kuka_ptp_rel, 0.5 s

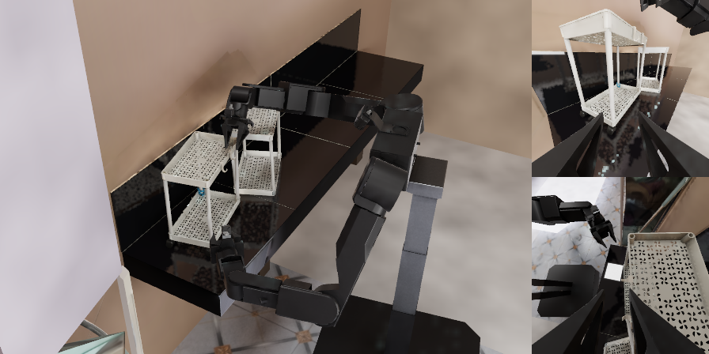R joints -79 20 62 -67 -91 47 75, 626 4 363, -2 66 -75, 100 3 -1, 33. L joints 17 -32 -5 75 34 -61 -2, 582 215 165, 54 -84 0, -84 -54 0, 49. Torso joints 80. Base. Camera -19 1545 1380, 27 -78 -56, -95 -32 0

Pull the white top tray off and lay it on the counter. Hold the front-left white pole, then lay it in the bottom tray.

R: GRIP(33.9)
SET_base({forward 21.9, left -5.8, turn_left 0.03})
